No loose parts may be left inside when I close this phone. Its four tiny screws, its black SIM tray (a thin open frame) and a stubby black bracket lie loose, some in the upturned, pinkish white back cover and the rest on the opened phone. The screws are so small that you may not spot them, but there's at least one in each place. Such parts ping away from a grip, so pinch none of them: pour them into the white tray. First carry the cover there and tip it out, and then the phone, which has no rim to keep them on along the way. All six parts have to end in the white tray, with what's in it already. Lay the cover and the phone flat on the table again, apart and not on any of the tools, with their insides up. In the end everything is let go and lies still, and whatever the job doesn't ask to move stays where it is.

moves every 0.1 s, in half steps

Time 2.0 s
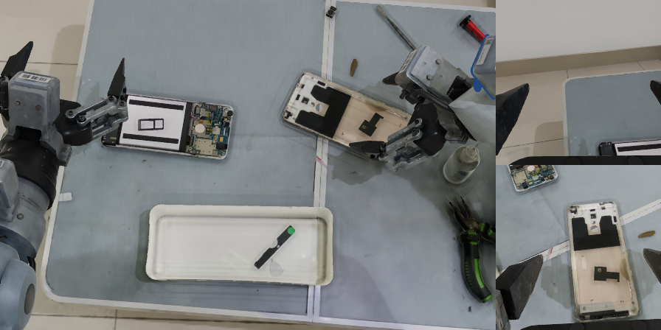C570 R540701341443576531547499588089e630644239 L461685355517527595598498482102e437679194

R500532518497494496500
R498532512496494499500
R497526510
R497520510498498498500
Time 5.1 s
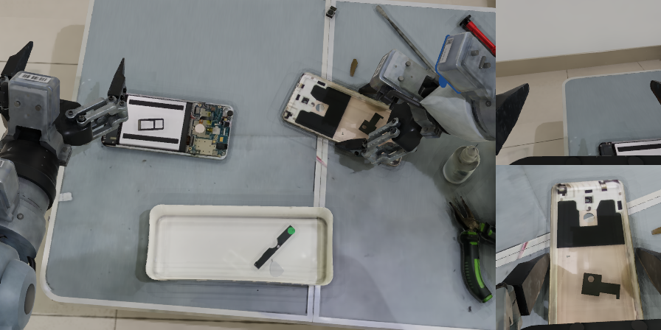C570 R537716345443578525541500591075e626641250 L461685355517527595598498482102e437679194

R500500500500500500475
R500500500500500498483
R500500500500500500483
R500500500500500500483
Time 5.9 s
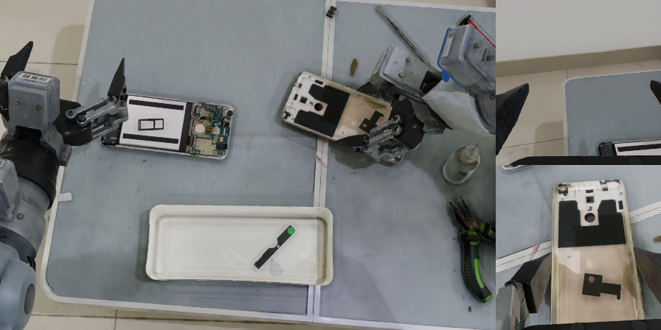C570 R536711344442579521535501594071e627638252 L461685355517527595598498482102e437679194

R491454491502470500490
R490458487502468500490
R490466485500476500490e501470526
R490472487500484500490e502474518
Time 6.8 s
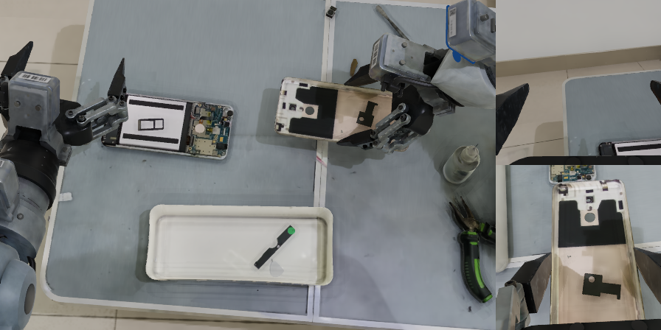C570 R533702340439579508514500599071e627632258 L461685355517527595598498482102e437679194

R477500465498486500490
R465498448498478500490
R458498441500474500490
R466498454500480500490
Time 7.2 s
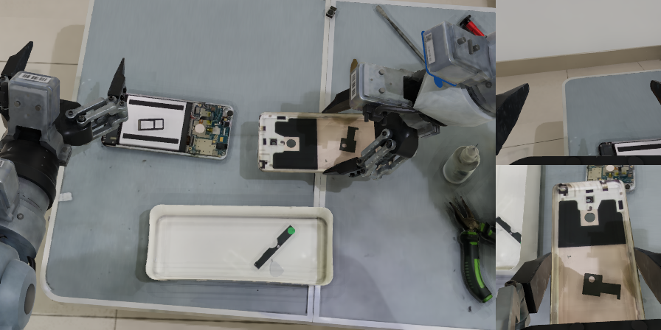C570 R528702331438579500501501600071e627631258 L461685355517527595598498482102e437679194

R466496454502478498490
R461492447505474495490
R462490455504478497490
R464488460507476493490
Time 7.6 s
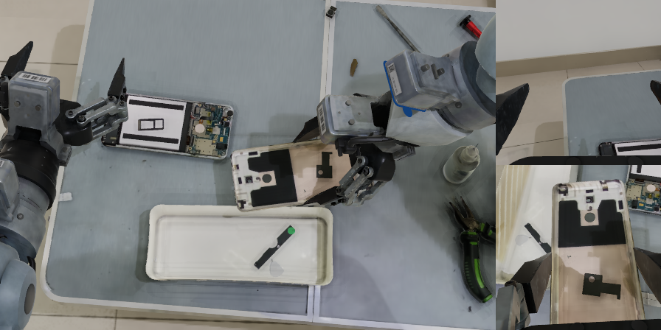C570 R520702322442581492484498599071e625631261 L461685355517527595598498482102e437679194

R467486464515470488490
R464478473520470485490
R474478485526474482490
R479478495528478482490
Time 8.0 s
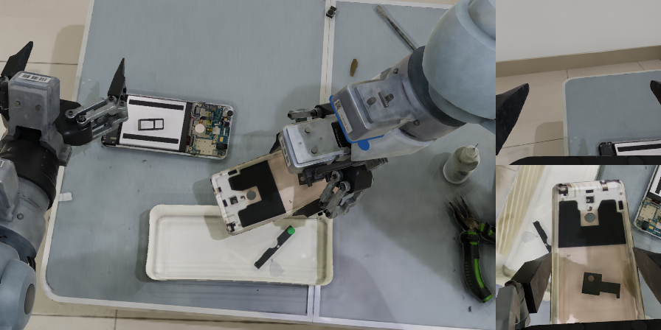C570 R515698318454588496465486593071e623627266 L461685355517527595598498482102e437679194

R481478494528478484490
R483482496528478486490
R483484494530480486490
R481484492530480486490
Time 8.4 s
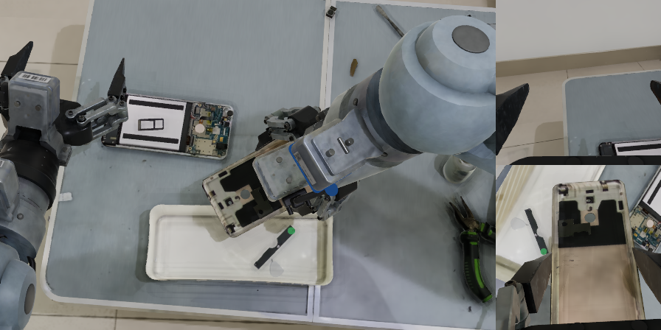C570 R513695319464593510450472582071e621623270 L461685355517527595598498482102e437679194

R478484489531478488490
R481486491533480490490
R482488486533480490490
R481490482531478492490
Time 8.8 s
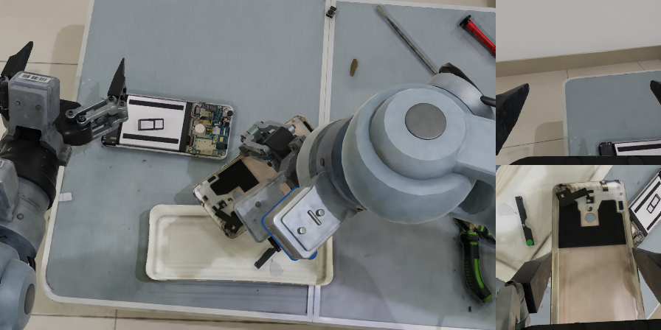C570 R510693318469591528436459565071e620620272 L461685355517527595598498482102e437679194

R481490480531478494490e500508498
R485490480531480494490e501514492
R486494474529482494490
R488494473530480496490
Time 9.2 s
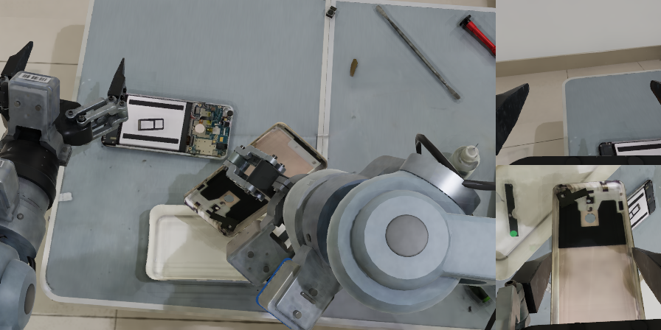C570 R507690316468583545426448543071e621622271 L461685355517527595598498482102e437679194

R489494475532480496490
R493494477532480498490e514526472
R491494475530480500490e521536461
R494500473528482500490
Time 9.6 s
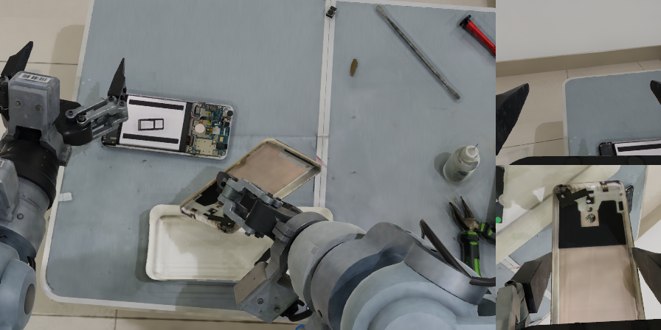C570 R505687314462570560421442518071e624625265 L461685355517527595598498482102e437679194

R493500475531480502490
R499504474531480502490e533524443
R502508473529480502490e533528433
R504510471527482504490
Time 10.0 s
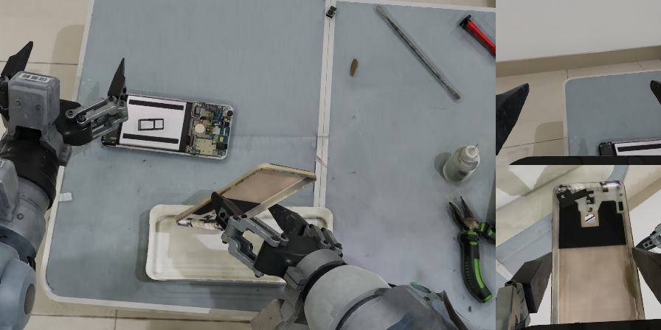C570 R504686310451553569422439491071e630628255 L461685355517527595598498482102e437679194

R505508477529482506490
R509514479529482506490
R514518482529484506490e525512434
R516520484529484506490e521516433
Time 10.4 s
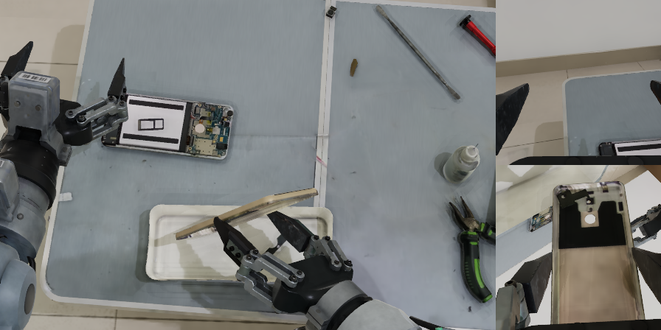C570 R504685306438532572429439465071e636629244 L461685355517527595598498482102e437679194

R517520488529484508490
R517518494528484510490
R517520494523486509490
R516518496517490506490e503520461
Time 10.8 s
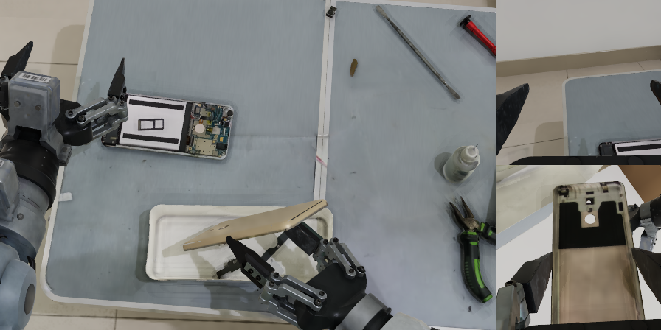C570 R506687303428513568439443446071e637630238 L461685355517527595598498482102e437679194

R513516494517492506490e502526455
R516512498519492508490
R516514496519490508490
R510510499511494505490e497520474
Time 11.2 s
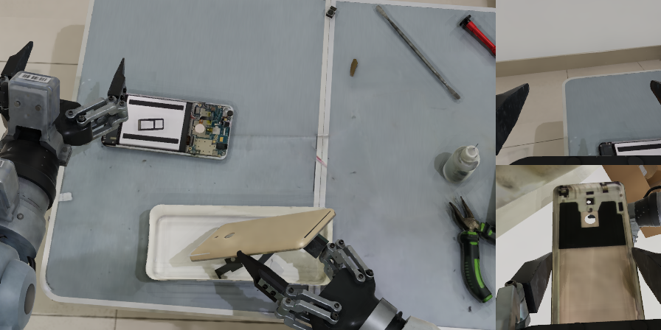C570 R508689302423501563446447435071e637635233 L461685355517527595598498482102e437679194

R506508503
hold
hold
hold
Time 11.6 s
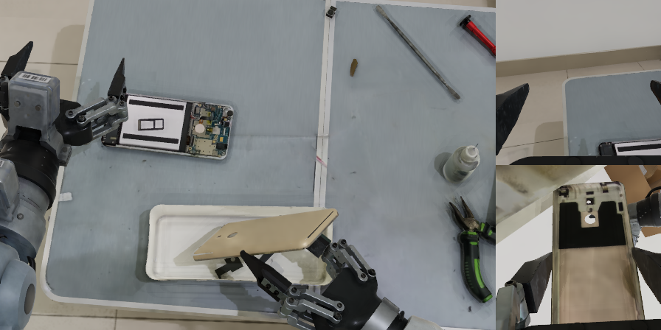C570 R509689302423500563446447434071e637636230 L461685355517527595598498482102e437679194

hold
R506486501494502503490
R514474502487506506490
R515470506477512511490e513486464
R513472508472514514490e511494460
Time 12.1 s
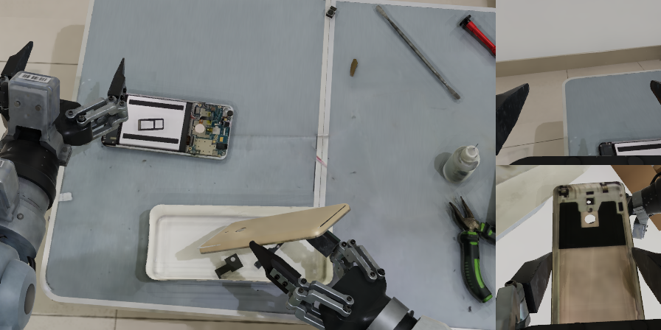C570 R512686303426505567445437445071e639633227 L461685355517527595598498482102e437679194

R514476512470516516490
R512478517470516514490
R511484519468514514490
R511484521468514516490e503498477
